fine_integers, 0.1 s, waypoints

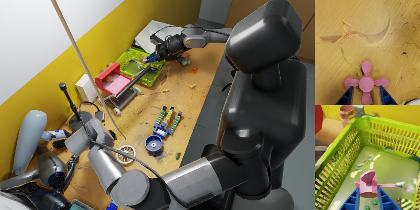R 565 -281 130, 75 34 -57, 42 -91 0, 20. L 509 232 62, 25 -34 -91, -80 -59 0, 28. Camera 118 469 866, 27 -53 -81, -89 -45 0
56462,-28097,13041,-25614,-5667,-13377,1956,50905,23168,6216,25815,-13010,5638,2805

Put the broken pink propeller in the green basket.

56438,-27926,12984,-25563,-5705,-13260,0,50845,23240,6186,25795,-13026,5652,2784
